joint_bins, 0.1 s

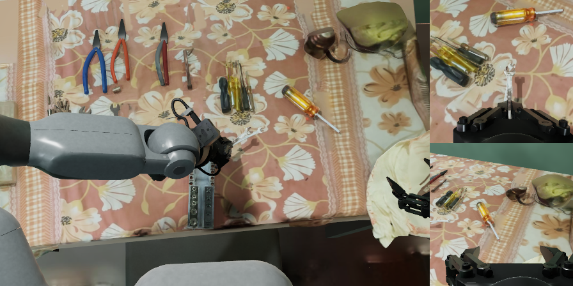R joints 41 -54 -66 125 54 -33 -51, 294 -443 182, 72 31 -61, 39 -92 -1, 89. L joints -45 -69 92 -114 -123 26 -31, 397 -90 61, 28 -42 -86, -83 -56 0, 7. Camera 112 -40 1167, 25 -1 -97, -5 -100 0

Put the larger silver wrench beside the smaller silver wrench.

128 128 128 128 128 128 128 255 129 120 133 134 133 124 133 0
